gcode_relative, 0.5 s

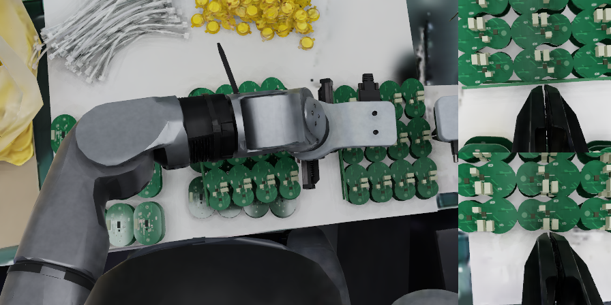R 211 -274 23, 1 45 -90, 100 1 1, 0. L 208 -144 26, -2 -44 -90, -100 3 1, 0. Camera 100 -2 726, 15 -1 -99, -6 -100 0

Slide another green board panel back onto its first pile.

T1 G91 G1 X3.7 Y0.4 Z20.8 A0.3 B-0.2 C0.9 S0.0
T2 G91 G1 X0.4 Y1.4 Z19.6 A-0.1 B-0.2 C1.1 S0.0
